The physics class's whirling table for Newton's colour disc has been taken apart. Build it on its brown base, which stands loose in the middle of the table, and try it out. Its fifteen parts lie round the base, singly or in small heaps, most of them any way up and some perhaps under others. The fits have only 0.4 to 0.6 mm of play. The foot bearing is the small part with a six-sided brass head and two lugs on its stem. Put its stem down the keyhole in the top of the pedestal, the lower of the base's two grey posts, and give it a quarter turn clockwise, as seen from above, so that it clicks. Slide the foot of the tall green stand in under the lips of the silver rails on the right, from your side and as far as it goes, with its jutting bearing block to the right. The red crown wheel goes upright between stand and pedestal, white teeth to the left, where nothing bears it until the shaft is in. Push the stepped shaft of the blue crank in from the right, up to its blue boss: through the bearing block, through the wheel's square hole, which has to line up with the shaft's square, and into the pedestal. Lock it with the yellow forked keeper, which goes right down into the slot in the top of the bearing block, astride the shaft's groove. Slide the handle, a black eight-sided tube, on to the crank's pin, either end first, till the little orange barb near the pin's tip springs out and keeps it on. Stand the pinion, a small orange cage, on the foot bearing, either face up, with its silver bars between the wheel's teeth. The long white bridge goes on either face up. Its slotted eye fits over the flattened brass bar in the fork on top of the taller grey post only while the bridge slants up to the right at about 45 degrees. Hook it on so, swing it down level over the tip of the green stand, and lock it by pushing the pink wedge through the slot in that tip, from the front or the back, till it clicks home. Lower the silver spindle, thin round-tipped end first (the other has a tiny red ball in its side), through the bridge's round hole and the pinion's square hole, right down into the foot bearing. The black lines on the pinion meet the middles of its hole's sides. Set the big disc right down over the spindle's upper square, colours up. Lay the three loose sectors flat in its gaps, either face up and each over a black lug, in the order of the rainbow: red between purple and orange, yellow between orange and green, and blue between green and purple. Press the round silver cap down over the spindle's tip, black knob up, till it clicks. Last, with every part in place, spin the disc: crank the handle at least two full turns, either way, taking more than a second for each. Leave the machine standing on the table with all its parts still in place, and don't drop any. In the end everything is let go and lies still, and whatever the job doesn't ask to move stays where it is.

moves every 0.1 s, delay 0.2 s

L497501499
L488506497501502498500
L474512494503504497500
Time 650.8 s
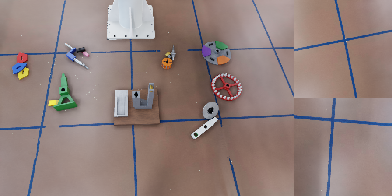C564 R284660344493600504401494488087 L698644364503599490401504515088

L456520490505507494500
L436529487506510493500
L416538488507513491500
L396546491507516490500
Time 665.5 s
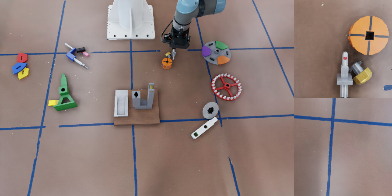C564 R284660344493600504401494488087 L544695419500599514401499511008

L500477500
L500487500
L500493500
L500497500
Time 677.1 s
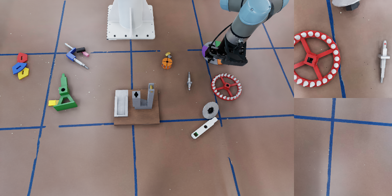C564 R284660344493600504401494488087 L594672379502600507401501512088

L537477511496501500500
L519487506
L509493503
L504496501
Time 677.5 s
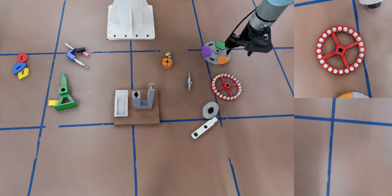C564 R284660344493600504401494488087 L608665383503600502401502513088

L502497500
hold
hold
hold
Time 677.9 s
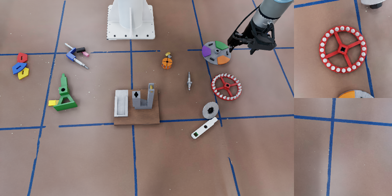C564 R284660344493600504401494488087 L609664383502600502401502513088

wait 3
R509501493
R534504474500497500500
R576511449499495500500
R629519426499491499500
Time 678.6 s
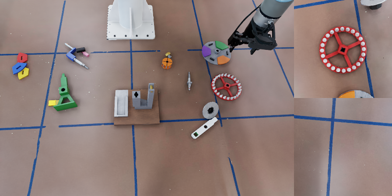C564 R285660343493600504401494488087 L609663383502600502401502513088

R616518436499492499500
R591514454499494499500
R630521452499493497500
R603517466499495498500
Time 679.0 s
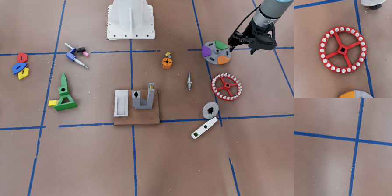C564 R312664327494600503402494481087 L609664383502600502401502513088

R668527462499492495500
R638522473500493495500
R607517482500495496500
R658524492501493493500
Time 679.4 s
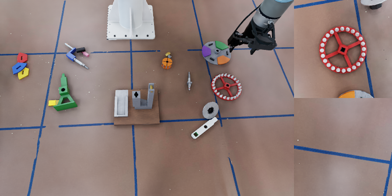C564 R340669318496600502403497476087 L609664383502600502401502513088

R626519497501495494500
R602515500501496495500
R657520516502494492500
R626515516502496494500
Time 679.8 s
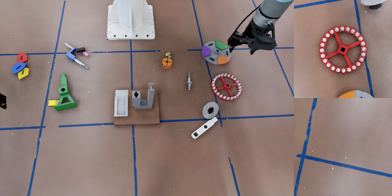C564 R374674316501600503404502471087 L609664383502600502401502513088

R603512515501496495500
R651514535503495491500
R620511531503496493500
R597508526502497494500
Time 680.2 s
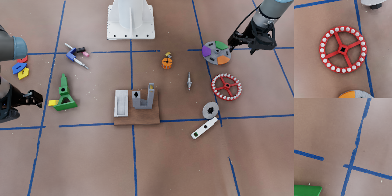C564 R400677320505600504405506468087 L609664383502600502401502513088

R634507548504497491500
R605505540503497493500
R641503563505497490500
R609501551505497492500
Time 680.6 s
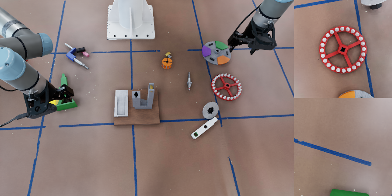C564 R430679329512599507407513466087 L609664383502600502401502513088

R617498561506497492500
R598497555505498493500
R572497542504499495500
R547497528502499497500
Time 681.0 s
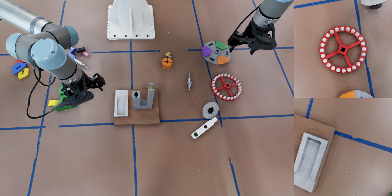C564 R458679342518598512409521464087 L609664383502600502401502513088

R525498516
R513499508
R506500504
R503500502
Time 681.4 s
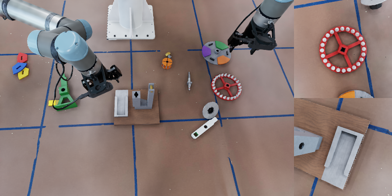C564 R469679349521597514410524464087 L609664383502600502401502513088

hold
hold
hold
hold
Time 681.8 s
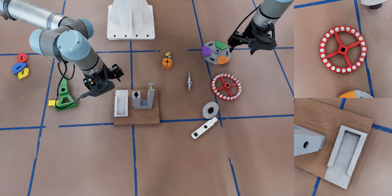C564 R470679350521597514410524464087 L609664383502600502401502513088

hold
R518503512502500498500
R565509545505499494500
R623513594510498490500
R614512588509499490500
R590508571507499493500
R610504599510499491500
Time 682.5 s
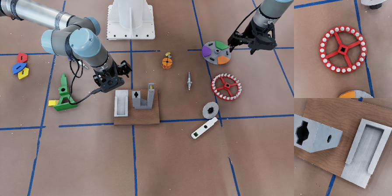C564 R487681362525595518412531464087 L609664383502600502401502513088

R583501578508499493500
R605496608511499491500
R580496585509500493500
R574493582508500493500
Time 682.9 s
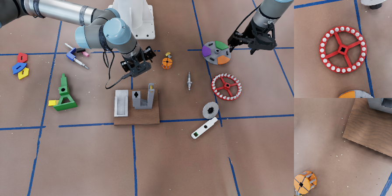C564 R510682383531591525414539466087 L609664383502600502401502513088

R550495557506500495500
R532496537504500497500
R518498521
R509499510
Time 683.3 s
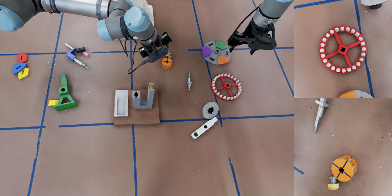C564 R527681402536588531416545469087 L609664383502600502401502513088

R504500505
R502500502
hold
hold
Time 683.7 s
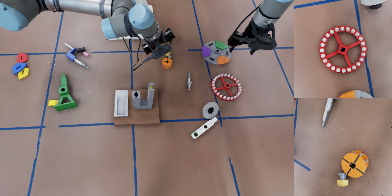C564 R528680404536587532417546469087 L609664383502600502401502513088

hold
hold
R502505502500500500460
R505509504500500500460
R507514507500500500460
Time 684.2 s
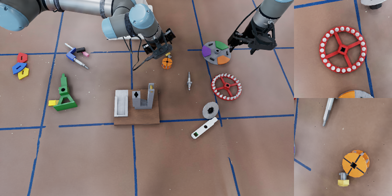C564 R529681404537587532417546469087 L609664383502600502401502513088

R509517509
R510518509500500500460
R509515508500500499476
R509514508500500499490
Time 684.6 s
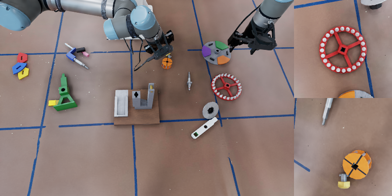C564 R530684405537587532417546469047 L609664383502600502401502513088

R508514507500500499491
R507513507
R507513507
R507512506
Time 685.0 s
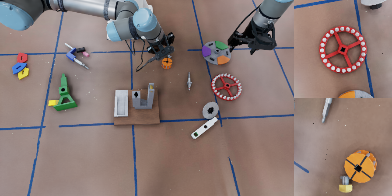C564 R532688407537587532417547469037 L609664383502600502401502513088

R506511506
R506510505
R505509505
R505508504
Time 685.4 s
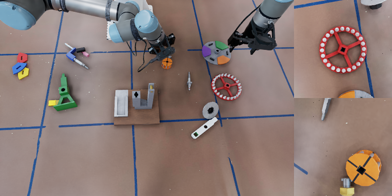C564 R534691409537587532417547469037 L609664383502600502401502513088

R504507504
R504506503
R503506503
R502505502
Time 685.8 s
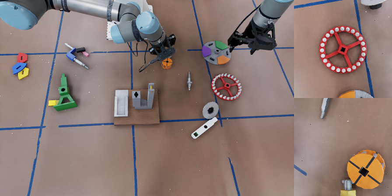C564 R535692410537587532417547469037 L609664383502600502401502513088

R502505502
R502504502
R502504502
R502504501
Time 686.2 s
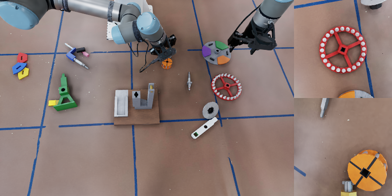C564 R535693410537587532417547469037 L609664383502600502401502513088

R501504501
R501504501
R501504501
R501504501
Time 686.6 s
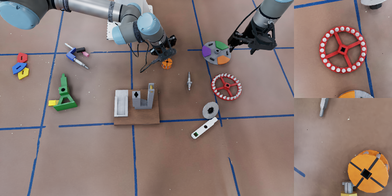C564 R536694411537587532417547469037 L609664383502600502401502513088

R501504501
R501504501
R502503501
R502503501
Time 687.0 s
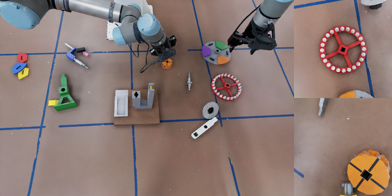C564 R536695411537587532417547469037 L609664383502600502401502513088

R501502501
hold
hold
hold
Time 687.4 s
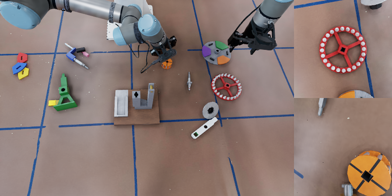C564 R536696411537587532417547469037 L609664383502600502401502513088

hold
hold
R500501500
hold
R500502500
hold
hold
R500501500
R500501500
R500502500
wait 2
R500502500
hold
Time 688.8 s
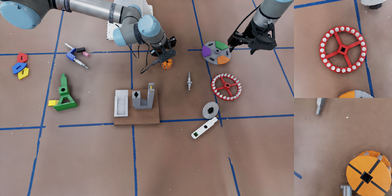C564 R536697411537587532417547469037 L609664383502600502401502513088

hold
R500501500
R500501500
R500501500
R500502500
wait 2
R500502500
hold
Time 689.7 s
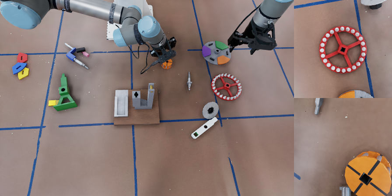C564 R536698411537587532417547469037 L609664383502600502401502513088

hold
R500502500
R500500500
hold
hold
R499499500
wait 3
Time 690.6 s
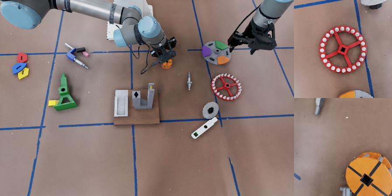C564 R537698411537587532417547469037 L609664383502600502401502513088

hold
hold
hold
hold
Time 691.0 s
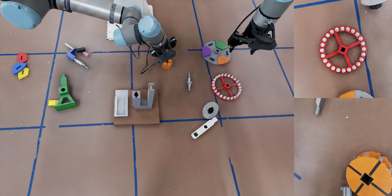C564 R536698411537587532417547469037 L609664383502600502401502513088

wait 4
R500500500500499500462
R500500500500499500462
R500500500500499500462
hold
R500500499500500500472
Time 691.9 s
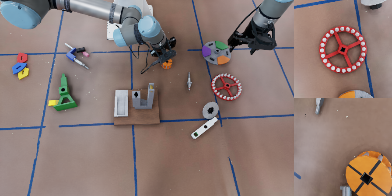C564 R536698411537587533417547469027 L609664383502600502401502513088

R500500499500500500473
R500500499500501500473
R500500499500501500473
hold
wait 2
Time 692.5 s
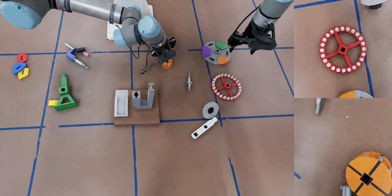C564 R536698411537587533417547469026 L609664383502600502401502513088

hold
R500497501
R499494501
R499487501
R499481501
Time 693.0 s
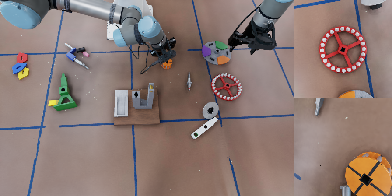C564 R537698411538587532417547469026 L609664383502600502401502513088

R500471500
R500462500
R500468500
R500476501
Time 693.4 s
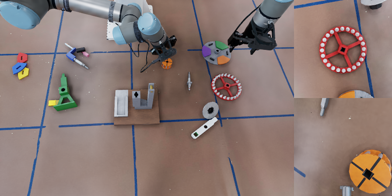C564 R536693411538587532417547470026 L609664383502600502401502513088

R499486501
R499493501
R499496501
R500498500
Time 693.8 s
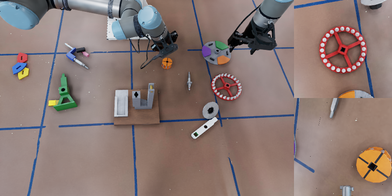C564 R536687411538587532417547470026 L609664383502600502401502513088

hold
hold
hold
hold
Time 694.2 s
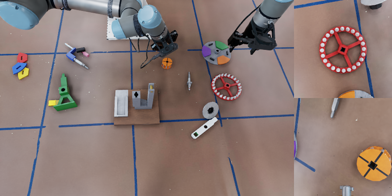C564 R536687411537587532417547469026 L609664383502600502401502513088

L498501498500501500500
L494502494499505501500
L488503486497511501500
L480505477494519502500
L471506468492527503500
L461507460489535504500
L452507453486541504500
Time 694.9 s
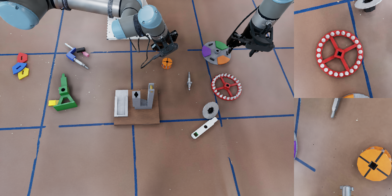C564 R536687411537587532417547469026 L606664379501600498403501524088

L444506447484547504500
L436504443481551504500
L428501440479554503500
L422498439477556502500
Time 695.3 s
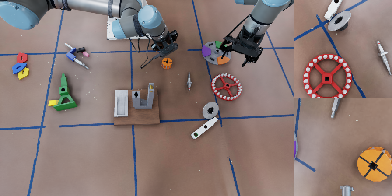C564 R536687411537587532417547469026 L592666365494599485420504560088

L417494440475557501500
L414491441473556499500
L413487445471555498500
L413484448470552497500
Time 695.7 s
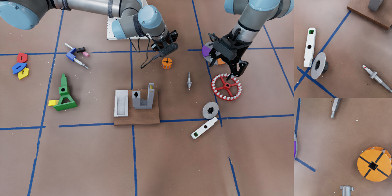C564 R536687411537587532417547469026 L576665352483595473451516586088

L416481453470549497500
L420479458471545496500
L426478464472540496500
L433478470475535496500
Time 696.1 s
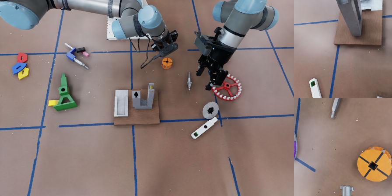C564 R536687411537587532417547469026 L555661339471587460491539592088

L443480476478529497500
L453483481482523497500
L466488487486516498500
L478493492491510499500
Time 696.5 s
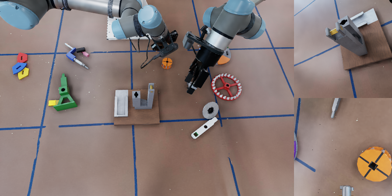C564 R536687411537587532417547469026 L540656332461579453517557580088

L487496496495506499500
L493499499498503499500
L496500500
L498501501
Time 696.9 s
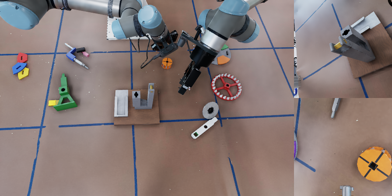C564 R537687411537587532417547469026 L535653330458576450525562574088

hold
hold
hold
hold
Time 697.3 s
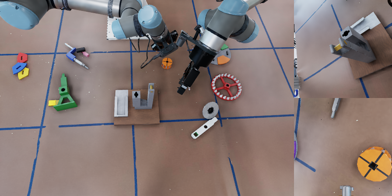C564 R536687411537587532417547469026 L534654330458576451525562574088

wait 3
R499500499
R498500496500503500490
R496499490500506500490
R494498482500511500490
R492497474501516499490
R489496467501521498490
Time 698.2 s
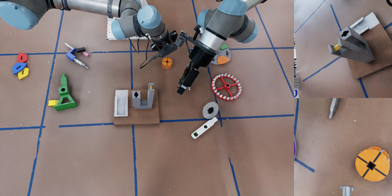C564 R536687409539587531416547473026 L534654330458576451525562574088

R486494460502526498490
R483492455503530497490
R480489450504534496490
R477486446506537494490
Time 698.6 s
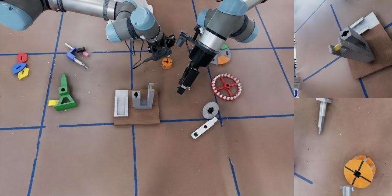C564 R533686402544586525413548488026 L534654330458576451525562574088

R474483442507539492490
R471479440509541490490
R468476439510542489490
R466472439512543487490
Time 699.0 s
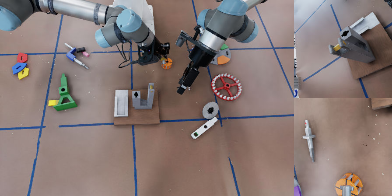C564 R527683389554583513416552517026 L534654330458576451525562574088

R464468440513543486490
R462465441514542484490
R460462443515540483490
R459460446515539481490
